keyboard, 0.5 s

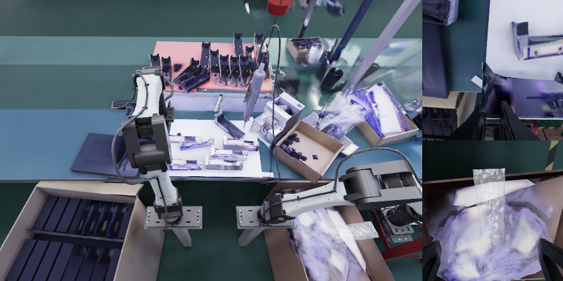R 646 834 178, 12 99 1, 9 0 -100, 98. L -175 677 484, 0 100 -9, 100 1 6, 17. Camera 843, 1 84 54, 100 -1 0

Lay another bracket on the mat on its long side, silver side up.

L> d1 f62 w15 k10 l1 x14
